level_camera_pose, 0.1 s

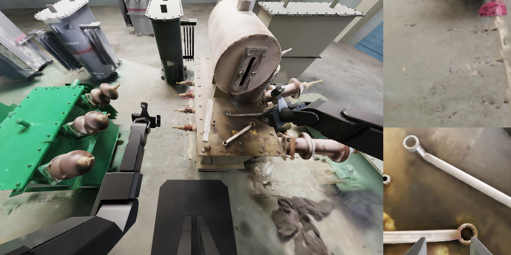R 315 385 285, -30 80 52, 85 -2 52, 29. L -250 523 383, -11 55 83, 99 16 3, 99. Base. Camera 497, 1 86 51, 100 -1 0
R579596321470580552585498552029 L437631346489555583599516503099 B500500500

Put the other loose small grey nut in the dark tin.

R567604318466579550582499557032
